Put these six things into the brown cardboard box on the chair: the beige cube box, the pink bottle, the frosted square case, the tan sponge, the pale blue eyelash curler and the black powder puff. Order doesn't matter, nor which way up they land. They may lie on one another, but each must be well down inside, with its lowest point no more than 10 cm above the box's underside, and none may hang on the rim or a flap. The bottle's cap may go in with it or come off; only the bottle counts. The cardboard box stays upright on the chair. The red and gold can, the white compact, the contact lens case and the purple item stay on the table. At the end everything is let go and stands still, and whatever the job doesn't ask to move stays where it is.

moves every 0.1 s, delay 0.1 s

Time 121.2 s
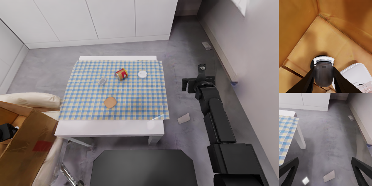C560 R574637345509554584599486499099e579610228 L343666286485593533591500541037e384576216

L503506498499500500509
L504506498
L504506498
L504506499
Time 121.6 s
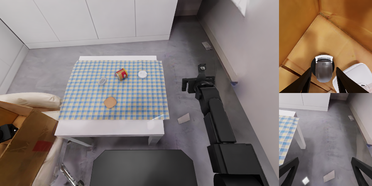C560 R574637345509554584599486499099e579610228 L343667285485593532591500541046e384577216

L504506498
L504505499
L504505499
L504505499
L504505499
L504505499
L504505499
L503504499
L501502500
L500502500
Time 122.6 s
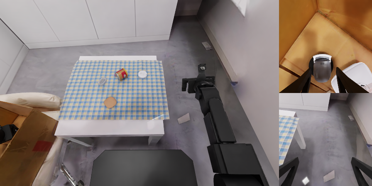C560 R574637345509554584599486499099e579610228 L344668285485594532591500541046e384577216

L500501500
L500493500
L500485500
L500466503503501501500
L497450505505501503500
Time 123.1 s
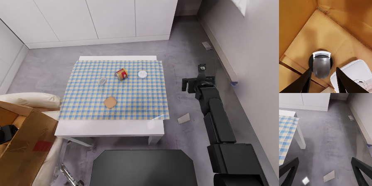C560 R574637345509554584599486499099e579610228 L345666284486594530590499543046e384576213

L494431507508503507500
L492417512512504509500
L499412514513509511500
L506414515512513512500
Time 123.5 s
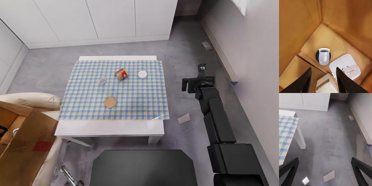C560 R574637345509554584599486499099e579610228 L344645282480590539590501543046e382569199

L520423518508515510540
L530429521506516508540
L548444528504518506529e497490493
L558457530502518505509e497496502
